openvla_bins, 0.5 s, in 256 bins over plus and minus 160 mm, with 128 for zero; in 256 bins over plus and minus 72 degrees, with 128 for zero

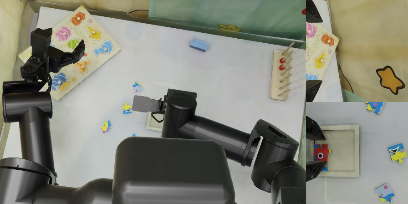R 64 50 1315, 0 15 99, 16 -98 15, 41. L -271 -218 1232, 29 -65 71, 93 36 -6, 103. Camera 1331, 0 -15 -99

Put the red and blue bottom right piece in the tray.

103 191 103 128 123 98 105 128 128 128 128 128 128 255
